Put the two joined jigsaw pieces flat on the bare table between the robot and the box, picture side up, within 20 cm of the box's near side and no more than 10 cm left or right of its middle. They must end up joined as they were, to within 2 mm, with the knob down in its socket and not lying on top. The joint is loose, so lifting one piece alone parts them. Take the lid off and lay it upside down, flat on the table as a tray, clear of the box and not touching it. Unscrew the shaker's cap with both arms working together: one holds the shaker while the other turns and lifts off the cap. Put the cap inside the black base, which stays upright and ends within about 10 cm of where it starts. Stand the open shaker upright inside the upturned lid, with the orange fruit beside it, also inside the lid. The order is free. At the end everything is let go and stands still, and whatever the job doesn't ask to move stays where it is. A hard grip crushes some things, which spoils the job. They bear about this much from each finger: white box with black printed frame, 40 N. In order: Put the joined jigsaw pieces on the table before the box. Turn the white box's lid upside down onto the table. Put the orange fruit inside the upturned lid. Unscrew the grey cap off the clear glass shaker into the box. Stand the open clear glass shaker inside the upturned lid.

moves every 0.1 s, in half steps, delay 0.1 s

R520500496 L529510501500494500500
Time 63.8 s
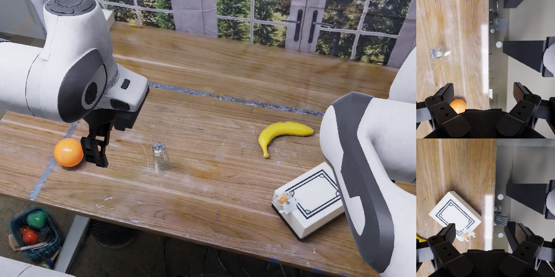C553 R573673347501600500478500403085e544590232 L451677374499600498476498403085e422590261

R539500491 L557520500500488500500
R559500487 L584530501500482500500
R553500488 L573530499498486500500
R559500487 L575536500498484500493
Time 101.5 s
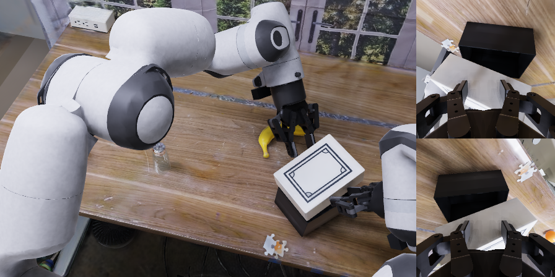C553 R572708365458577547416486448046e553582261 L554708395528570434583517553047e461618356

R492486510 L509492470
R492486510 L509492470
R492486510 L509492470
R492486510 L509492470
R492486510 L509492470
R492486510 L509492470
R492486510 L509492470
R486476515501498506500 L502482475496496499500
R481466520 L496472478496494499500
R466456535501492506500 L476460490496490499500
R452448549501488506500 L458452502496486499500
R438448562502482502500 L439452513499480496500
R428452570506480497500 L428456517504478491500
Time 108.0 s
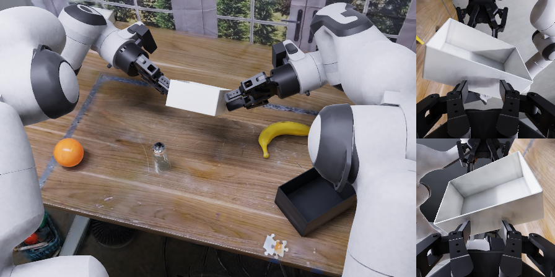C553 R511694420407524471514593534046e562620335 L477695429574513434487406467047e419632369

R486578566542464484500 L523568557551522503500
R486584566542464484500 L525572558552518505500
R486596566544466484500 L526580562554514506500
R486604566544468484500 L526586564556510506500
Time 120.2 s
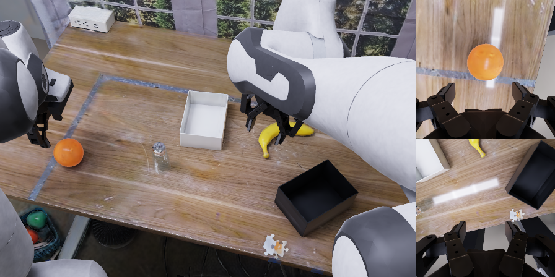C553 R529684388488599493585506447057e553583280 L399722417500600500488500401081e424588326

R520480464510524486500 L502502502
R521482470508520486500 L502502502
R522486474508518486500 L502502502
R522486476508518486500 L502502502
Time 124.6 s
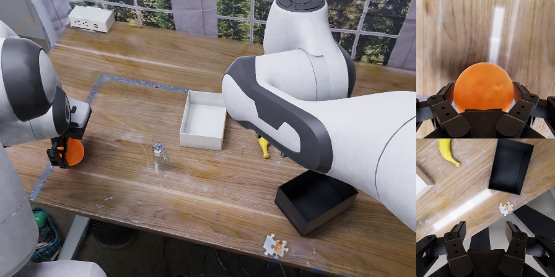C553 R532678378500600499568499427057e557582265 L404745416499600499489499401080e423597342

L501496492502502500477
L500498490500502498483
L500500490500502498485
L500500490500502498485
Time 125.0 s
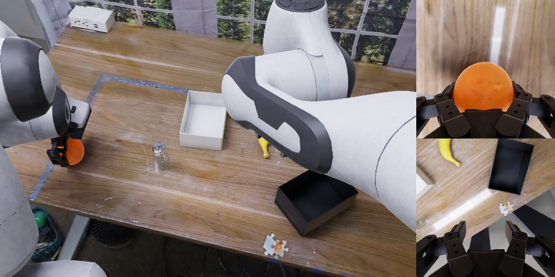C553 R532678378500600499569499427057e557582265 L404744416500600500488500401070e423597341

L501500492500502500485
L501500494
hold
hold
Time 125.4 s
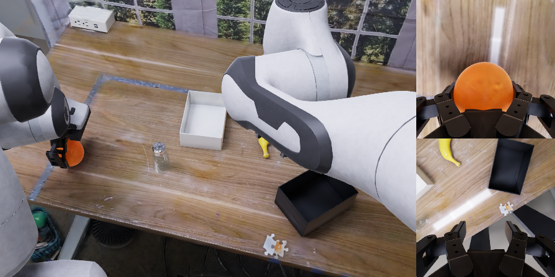C553 R532678378500600499569499427057e557582265 L404744415500600500488500401070e423596341

hold
L500454502
L500410502
L507368503
L515340503
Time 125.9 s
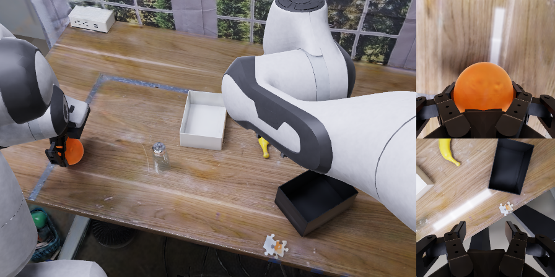C553 R532678378500600499569499427057e557582265 L405740415501600501487501401070e424594337

L538358509
L562390515
L575426519
L586458523496496503490
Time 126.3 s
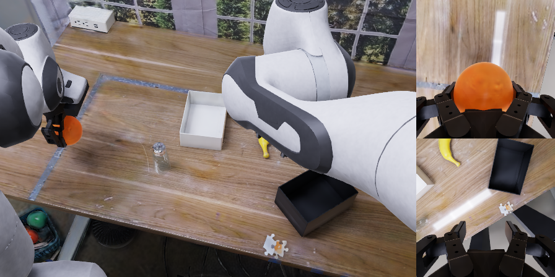C553 R532678378500600499569499427057e557582265 L408722417501600502486502401070e426588325

L589476528494496503490
L588484535494496503490
L589486541496496503490
L588490547497496505490
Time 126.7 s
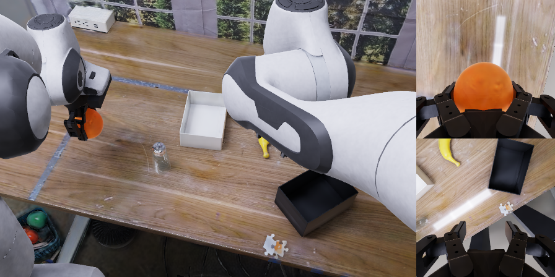C553 R532678378500600499569499427057e557582265 L424718420502600502486502401070e429587323

L586496549497496505490
L587498551495496505490
L589500553494494503490
L589502553494494503490
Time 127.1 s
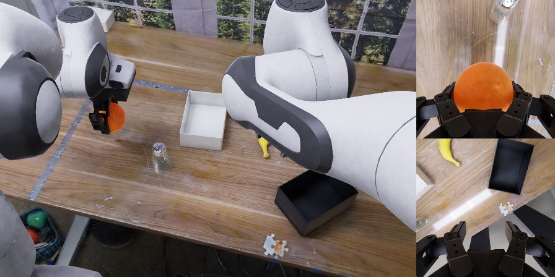C553 R532678378500600499569499427057e557582265 L438716424502600502486502401070e432588325

L589502555497496505490
L589502555497496505490
L591502554497496505490
L591502554497496505490
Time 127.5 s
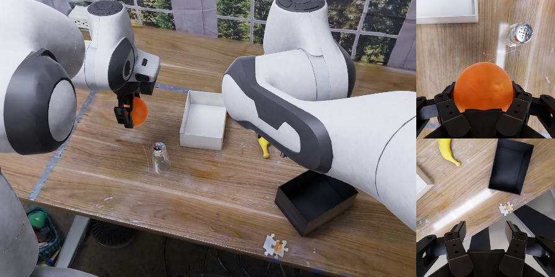C553 R532678378500600499569499427057e557582265 L450716428502600502486502401070e435589329

L591502554497496505490
L591502554497496505490
L591502554497494505490
L592504556497494507490
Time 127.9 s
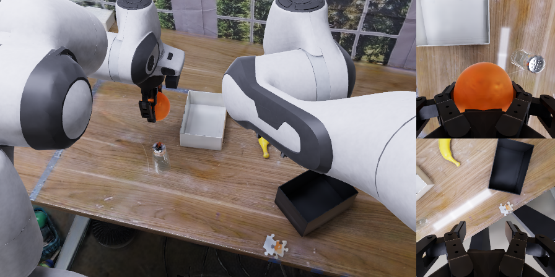C553 R532678378500600499569499427057e557582265 L466716433502600501486502401070e439592334

L592504556497496507490
L594506556497496507490
L594508556497496505490
L589510555497496505490
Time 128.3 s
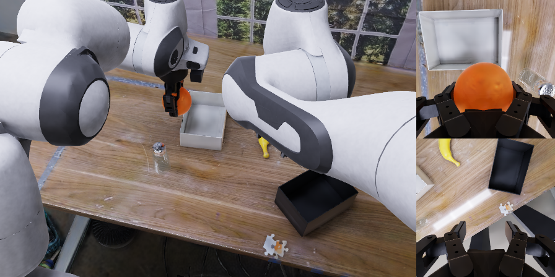C553 R532678378500600499569499427057e557582265 L479716438502600501486501401070e443596339

L566508547497494507490
L555512545497494507490
L546514540499494506490
L541514537499496506490
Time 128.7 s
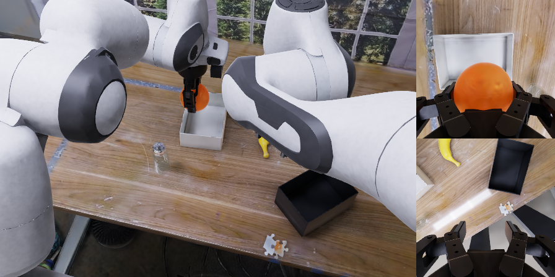C553 R532678378500600499569499427057e557582265 L490717442503600500486501401070e447600344

L539514534499496506490
L534512530499496506490
L530510529499496506490
L525508526499496506490
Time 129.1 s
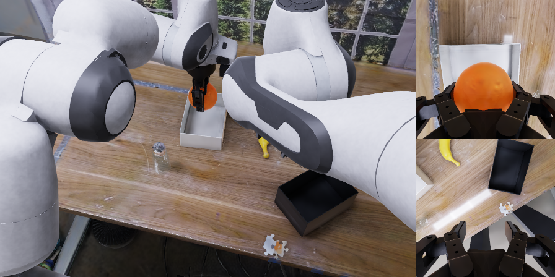C553 R532678378500600499569499427057e557582265 L495719444503600501486501401070e449603347

L523506524499496506490
L523506524499496506490
L523506524499496506490
L516506521499496506490
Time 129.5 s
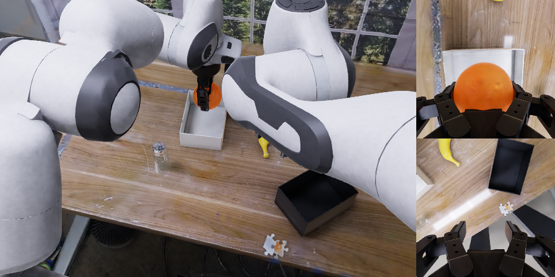C553 R532678378500600499569499427057e557582265 L498720445503600500486501401070e450605348

L511504518499496506490
L507504517499496506490
L505502515499496506490
L505500515499496506490
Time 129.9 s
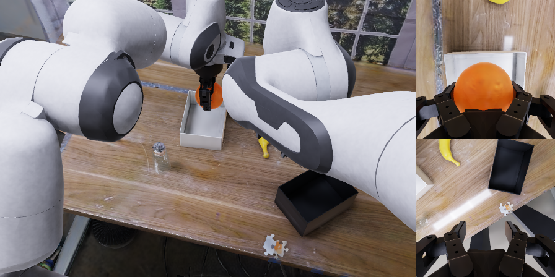C553 R532678378500600499569499427057e557582265 L499720446503600500486501401070e451606349

L505500515499496506490
L505500515499496506490
L504502511
L501502508
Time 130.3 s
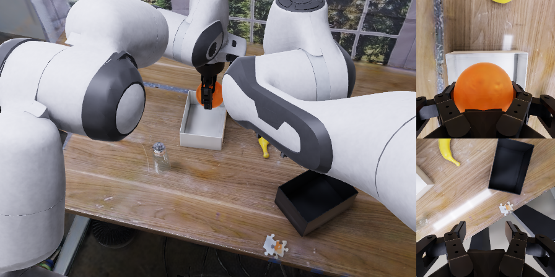C553 R532678378500600499568499427057e557582265 L499720447501600500487500401070e451607350

L499502504
L496500501
L496498499
L498498498
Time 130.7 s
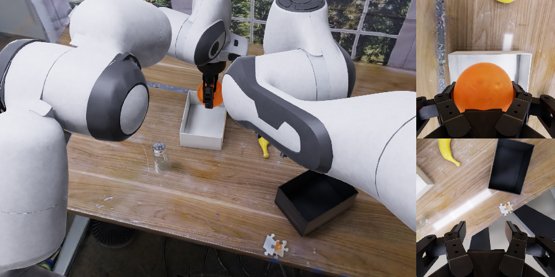C553 R532678378500600499568499427057e557582265 L500721448500600500488500401070e452608351

L497498496
L499498496
L499498496
L499498496
L499498496
L499498496
L498518502
L498538509
L498560509
L500580510
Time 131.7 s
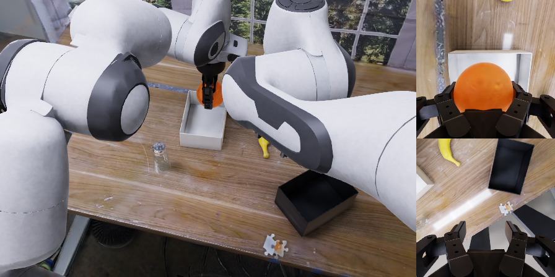C553 R532678378500600499569499427057e557582265 L499722448499600499488499401070e452609352

L504590511
L506594511
L506580511
L506564509
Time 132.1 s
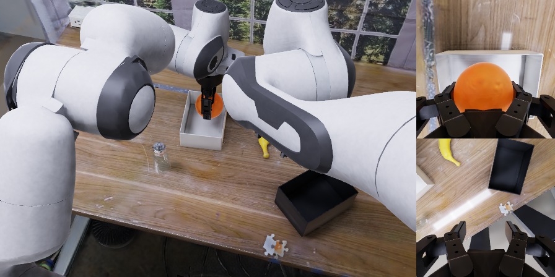C553 R532678378500600499569499427057e557582265 L499734448499600498488498401070e454613355

L503546508
L501534506
L501522508506498497490
L503516508
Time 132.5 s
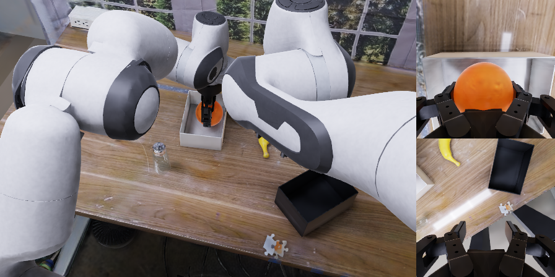C553 R532678378500600499569499427057e557582265 L498740447499600498488498401070e455616357

L503512506506498497514
L503510506504498497512
L503508504504498497512
L503508504504498499505
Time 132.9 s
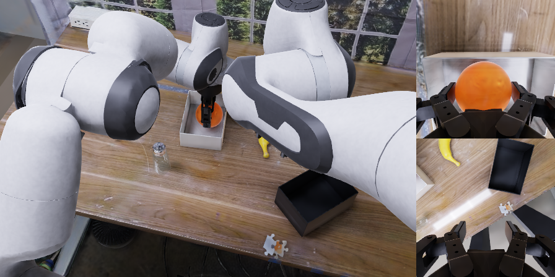C553 R532678378500600499569499427057e557582265 L499741448499600498488498401079e455617358

L502510502
L500508500
L500506500
hold
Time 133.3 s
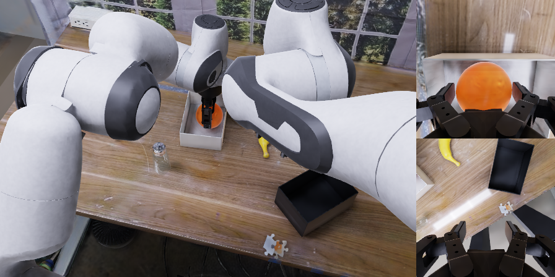C553 R532678378500600499569499427057e557582265 L499742448500600500489500401082e455617358

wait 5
L499488496
L497478492
L497458492
L496438491
L497420492
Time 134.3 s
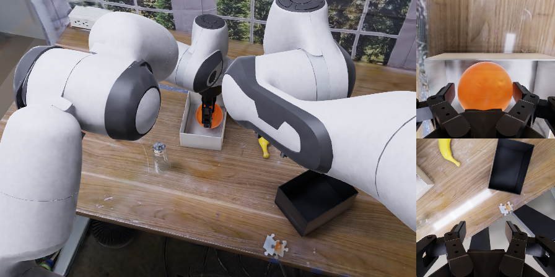C553 R532678378500600499569499427057e557582265 L499740449500600501489501401082e455616357

L497408492
L495398487495500497500
L495392485494500491500
L494396481494500487500
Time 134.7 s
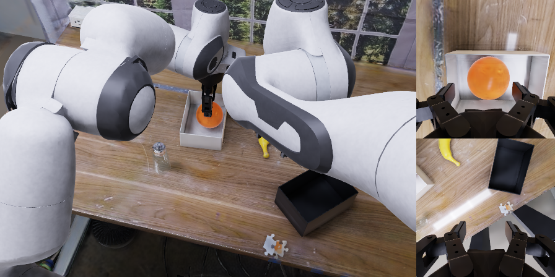C553 R532678378500600499569499427057e557582265 L499729450500600503489503401082e453611354

R474512513500508500500 L477412466492500477500
R449524524500514500500 L460430450490502469500
R429534535500520500500 L448444440492502465500
R415544548502526498500 L437460434493502463495
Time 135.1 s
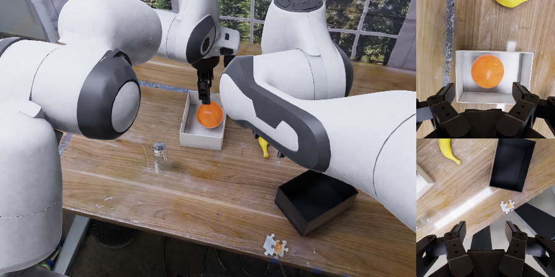C553 R530678378499600498567499426057e556582267 L497717449509600501491502400082e449605349

R409550557502528498500 L434470429497502462495
R410552561504528497500 L436478426497504462500
R410552563504528497500 L435482424499504462500
R410552565504528497500 L436484426499502462500
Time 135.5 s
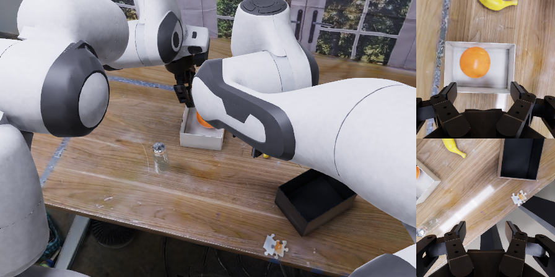C553 R518683382499600498559499419057e552582274 L487714442527596499492501400077e440598343

R410550563502528500500 L438484428501502463500
R408550564502530500500 L436484430501502463495
R408552564504530499500 L439484432501502463495
R408552564504530499500 L441482432501502463500
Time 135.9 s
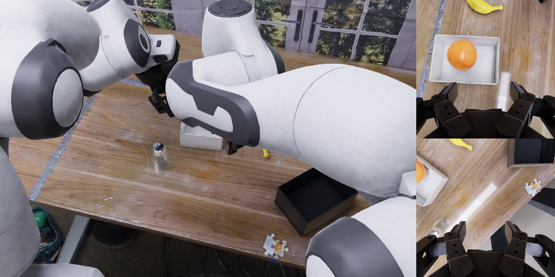C553 R506689388500600498549498413057e546584284 L477714435543590498494501400073e434594337

R406554562504528499500 L443482431501504461500
R406554562502528500500 L445480431501504461500
R406552562502528500500 L447480434501504461500
R406554562504530499500 L448484436501502459500
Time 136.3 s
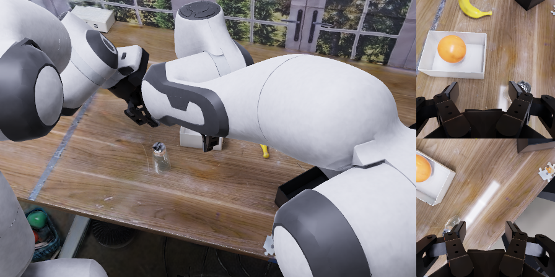C553 R495694394500600498539498408057e540588293 L466714427557582498495501400071e429592333

R404556562504530499500 L446488439501502459500
R403556561504528499500 L447490443503502459500
R403558561504528499500 L452504448503502459500
R404560562504528499500 L457516455504500457500
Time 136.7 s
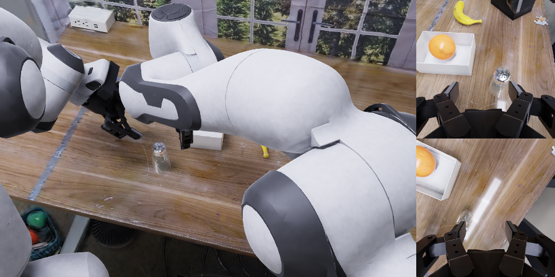C553 R483700399500600498527498404057e534593302 L456715418570571496495499400071e424591332

R408560562504528499500 L465528464502500457500
R419576556504530499500 L479548473502500455500
R432584549504530499500 L491560485504500455500
R442588541504528499500 L502560498504500457500
